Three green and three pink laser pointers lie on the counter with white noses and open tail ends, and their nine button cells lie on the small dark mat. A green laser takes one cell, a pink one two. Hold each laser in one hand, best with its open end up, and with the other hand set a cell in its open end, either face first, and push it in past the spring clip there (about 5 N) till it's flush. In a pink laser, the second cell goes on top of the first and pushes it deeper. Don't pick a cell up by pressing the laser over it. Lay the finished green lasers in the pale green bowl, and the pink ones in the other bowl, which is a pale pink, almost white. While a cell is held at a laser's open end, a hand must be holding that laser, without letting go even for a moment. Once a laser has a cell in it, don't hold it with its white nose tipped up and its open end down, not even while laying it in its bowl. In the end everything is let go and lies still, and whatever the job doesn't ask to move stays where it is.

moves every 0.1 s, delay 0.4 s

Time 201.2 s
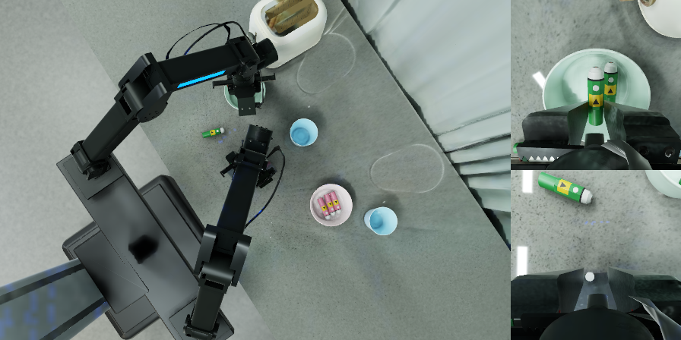C587 R490779284490598516581499559027 L490774328498599490599503511018

R501509496497500499500 L499502496
R501504498 L498501496
L498501496
L498501496
L498501497
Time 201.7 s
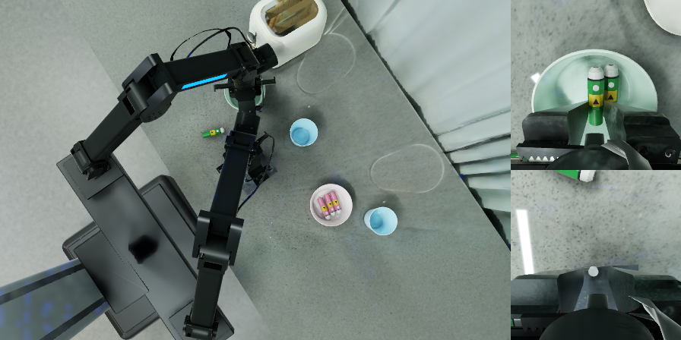C587 R491783281499600500582501558027 L490778328499600490599502510018

L499501498
hold
R500501498
hold
hold
hold
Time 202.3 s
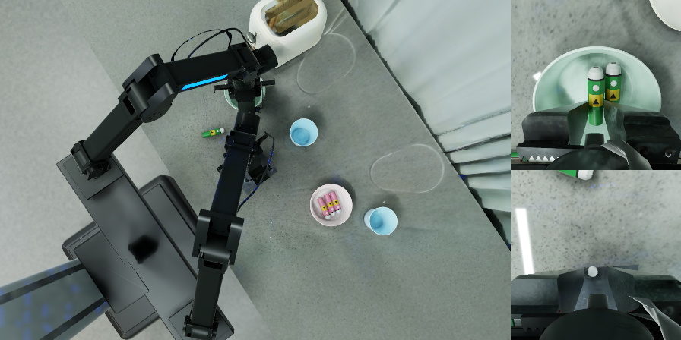C587 R491783282500600500582500558027 L490778327497599489599504510018

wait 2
R500500500500500500474 L500500500500500500514
R500500500500500500474 L500500500500500500506
R500500500500500500487
R500500500500500500491
R500500500500500500491
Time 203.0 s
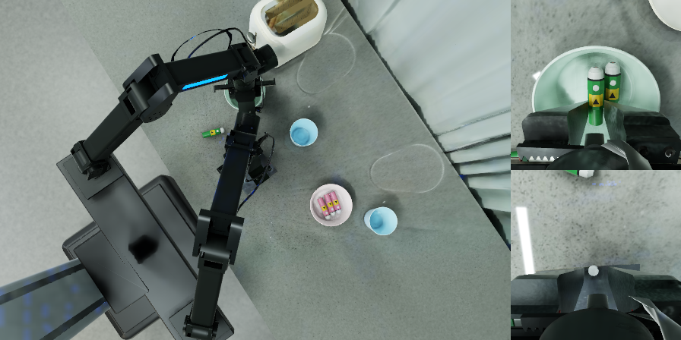C587 R491783281500600499581501558014 L490778327498599489599503510019

R500500500500500500491
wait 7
R500490499501500501491
R501480499
R505467494513501509491 L499490500
R507460489524501518491 L499480500
R514458489533500523491 L495468496501514499500
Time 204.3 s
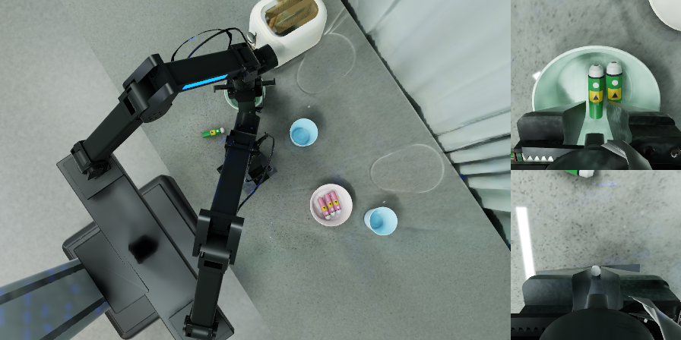C587 R491783281500600499581501558010 L490778327498599489599503510024

R516459489537499523491 L492461492501528498500
R511460491528499517491 L485467482503547498500
R505457496519498511491 L480476475505560498500
R501464499510498505491 L477489471506562498500
R499474498504498503491 L477496472507559498500
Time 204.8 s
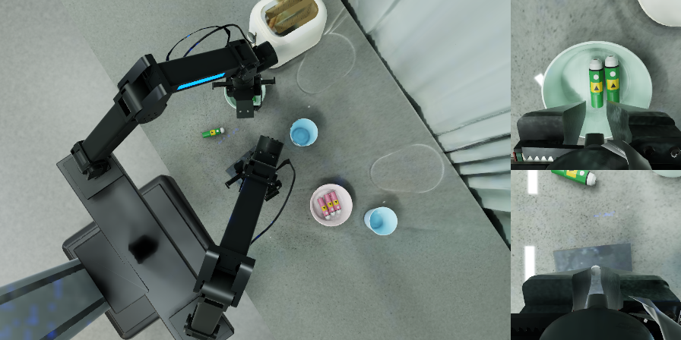C587 R497766273476592532583502556010 L489768326498599490600501496024

R498487499 L478504475506546499500
R499492501 L480507477505535499500
R500496501 L484507484504520499500
R500496502 L489505490503511500500
R499496503 L494502498503504500500
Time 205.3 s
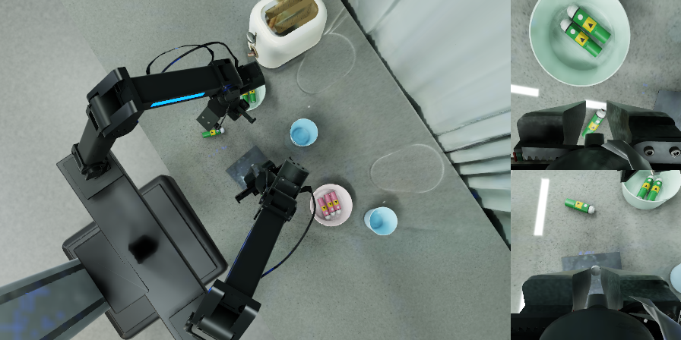C587 R498753271468584544582501558010 L480763311496600498562500421024

R499496503 L496500501502502500500
R500496502 L498498503
R500497502 L498498503
L497498504
L497498504
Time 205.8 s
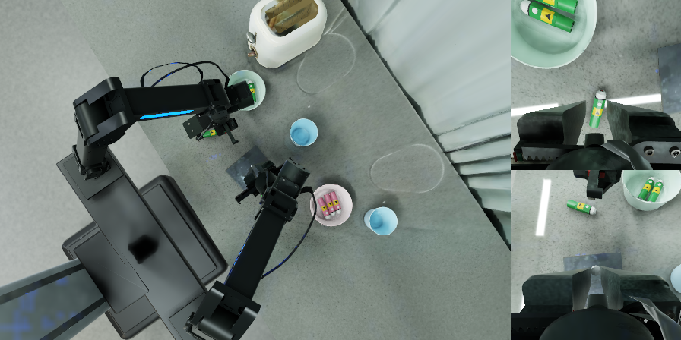C587 R498753271467583545582501558010 L476766305498600499546500411024

L497499503
L498500501
hold
hold
hold
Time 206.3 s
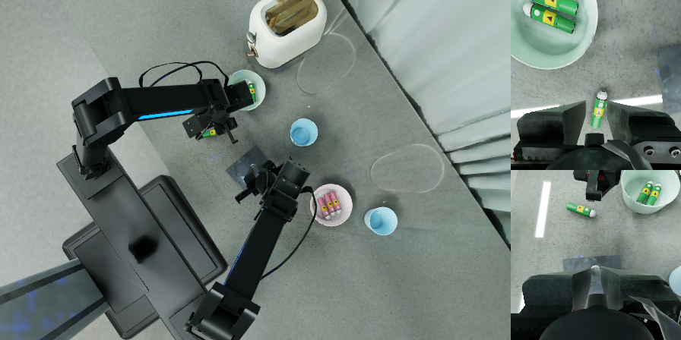C587 R498752271467583546582501558010 L476766306498600500546501411024

L493505496500500500511
L487511491500501500511
L481519485501502500506
L478525482501503499500
L485526487
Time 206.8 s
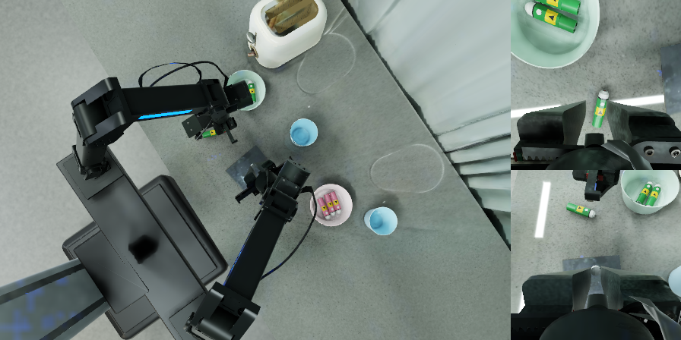C587 R498752272467583546582500558010 L474766305497600501546502411028

L494525493
L501522498
L502520499
L503511500
L502505500
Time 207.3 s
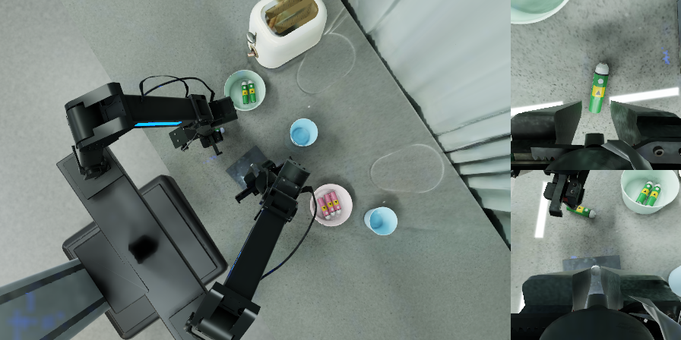C587 R498752272467583546582501558010 L465777299496600501543503410034

L501501499
L501501499
hold
hold
L501501499500500500466
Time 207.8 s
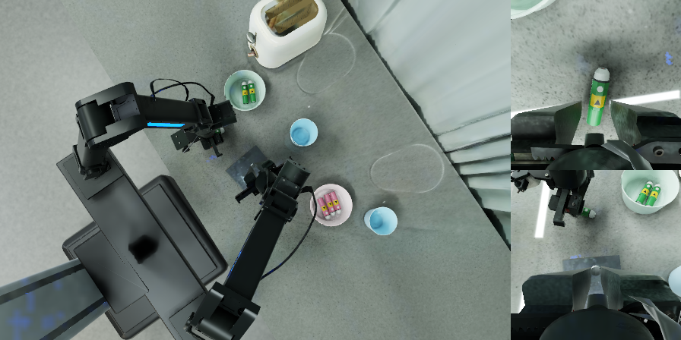C587 R498752272467583546582501558010 L465782299497600502543503410034

L501501500500500500466
L501500500500500500480
L501500500500500500482
L501500500500500500482
L500500500500500500482
hold
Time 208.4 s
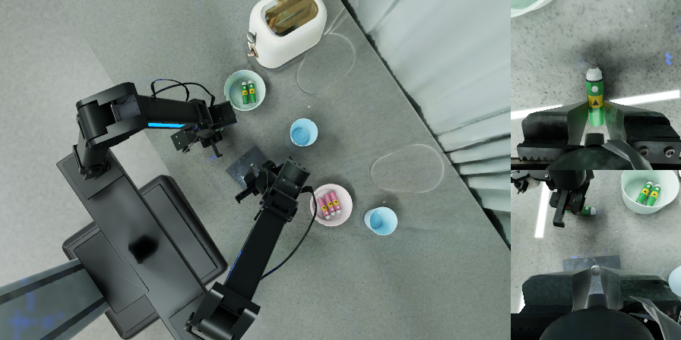C587 R498752272467583546582501558010 L465782299497600501543503410018

hold
L501490500
L502481500
L506473499497485497490
L508471497495470495490
L511471495486454491490
L515471494480444487490
L518472494473440487490
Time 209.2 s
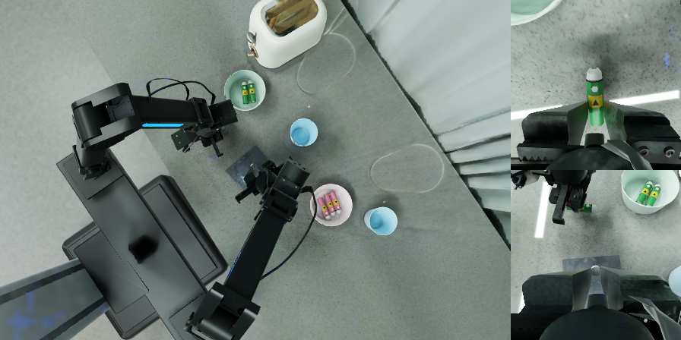C587 R498752272467583546582501558010 L467776299498600501547502412018

L521473492468441488490
L523474491463444491490
L524475489459446492490
L523477487456452494490
L523479487454457494490
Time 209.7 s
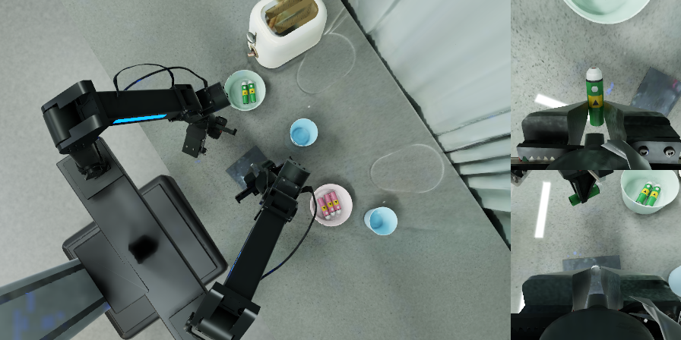C587 R498752272467583546582501558010 L471764298523595479594472479018

L522482486460469494490
L520486486466479493490
L517489487479489492490
L514492488488496492490
L510493493495499493490
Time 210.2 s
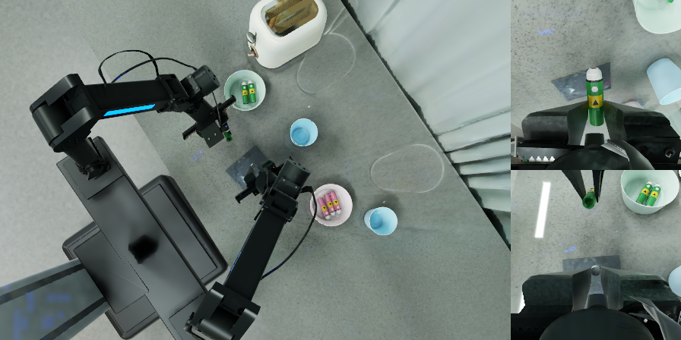C587 R498752272467583546582501558010 L479757292554570454576482562018

L505494496497500496490
L503495498499501497490
L502495498499501497490
L502495498499501497490
L502495498499501497490
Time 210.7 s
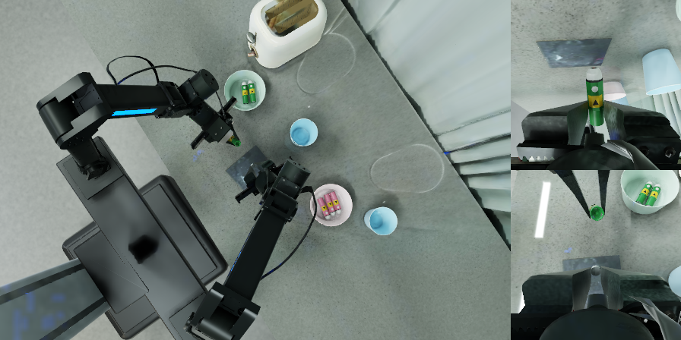C587 R498752272467583546582501558010 L483756288564557448568490573018

L502496499
L501498500
hold
hold
hold
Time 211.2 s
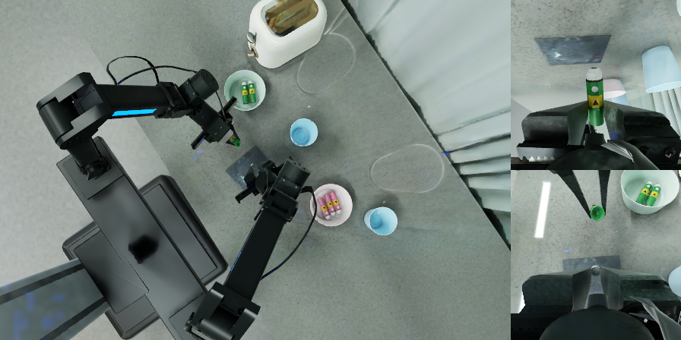C587 R498752272467583546582501558010 L484755287564555447568489572018

hold
R496497506
R491493512
R484491521
R481491524
R485495520
R490499514
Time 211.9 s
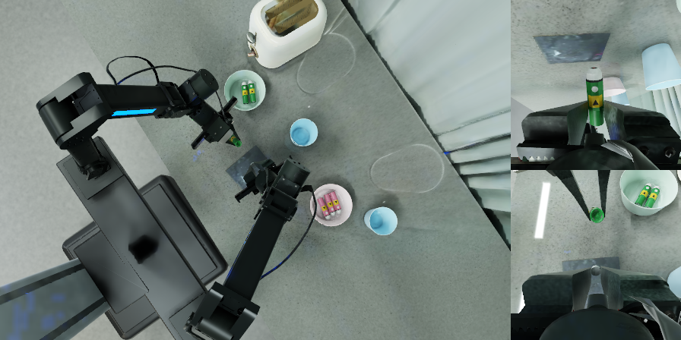C587 R497750274467582546581500558010 L484755287565555447568489572018

R496503506
R499503501
hold
R501502500
R501502500
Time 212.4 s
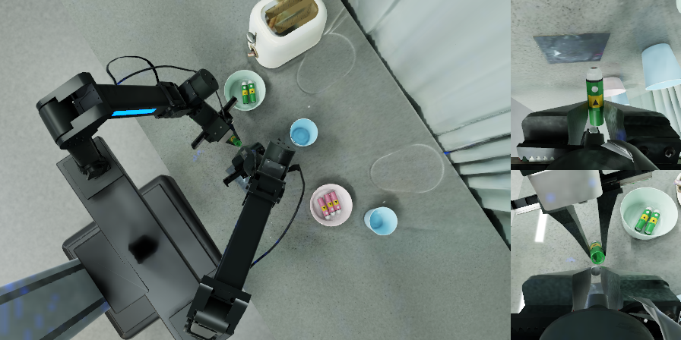C587 R490747283467582546581500558010 L484755287565555447568489572018

R501502500
hold
hold
hold
R496500505
R493500509
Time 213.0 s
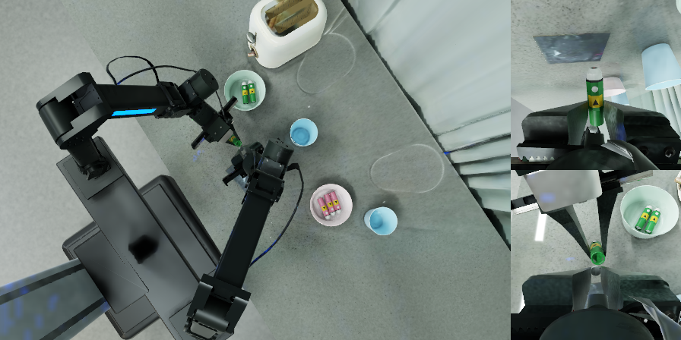C587 R490748283467583546582501558010 L484755287565555447568489572018

R493503507
R498505503
R500506502
R500507501
R499506501
R498503501
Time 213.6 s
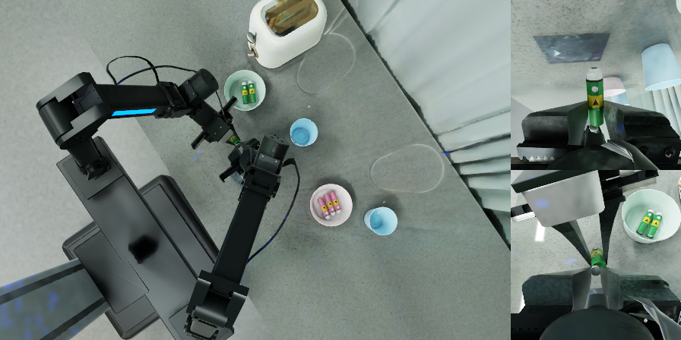C587 R489749285467583546582500558010 L484755287565555447568489572018

R497502501
R496502502
R496502503
R495501503 L500499498
R495501502 L500498498
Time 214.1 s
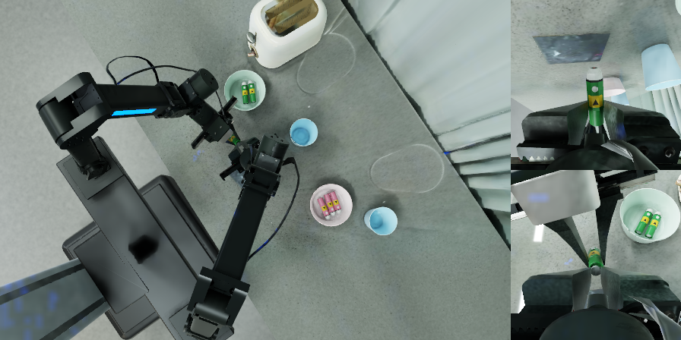C587 R489750286468583546582500557010 L484755288565555447568489572018

R496500501 L500498498
R496500501 L501498498
R496500501 L501498498
R496500501 L501498498
R496500501 L501498498
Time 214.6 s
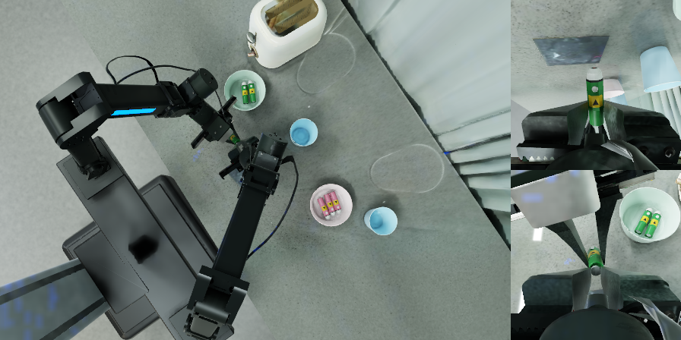C587 R488750286468583546582500557010 L484756288565556448568489573018

R496500502 L501498498
R496500501 L501498498
R497500501 L501498498
R497500501 L501498498
R497500501 L501498499
R497500501 L501498499
R500500499 L501498499
R502501498 L501498499
R502500497 L501498499
R502499497 L500498499
R502500497
R502500498
R502501498
R502501498
R502501498
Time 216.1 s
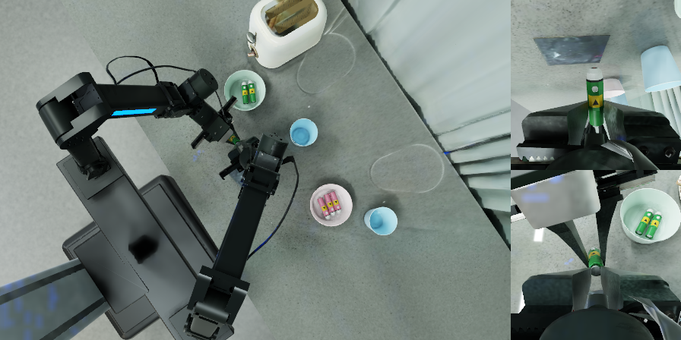C587 R488750286467583546582500558010 L484755288565555448568489573018

R502501498
R502502498
R502502499
R502502499
R502502499
